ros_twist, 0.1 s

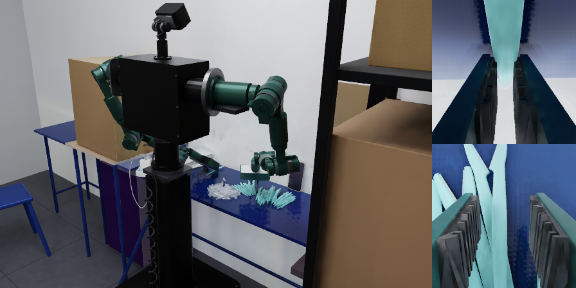R 507 -56 36, 56 39 -73, 57 -82 0, 27. L 541 239 20, 79 -4 -61, 6 100 1, 9. Camera -1037 -1085 920, 72 60 -34, 64 -77 0

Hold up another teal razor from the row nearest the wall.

right_twist: {linear: {x: 0.000, y: 0.021, z: -0.025}, angular: {x: 0.00, y: 0.00, z: 0.00}}
right_gripper: {position: 0.022}
left_twist: {linear: {x: 0.000, y: 0.000, z: 0.000}, angular: {x: 0.00, y: 0.00, z: 0.00}}
left_gripper: {position: 0.024}
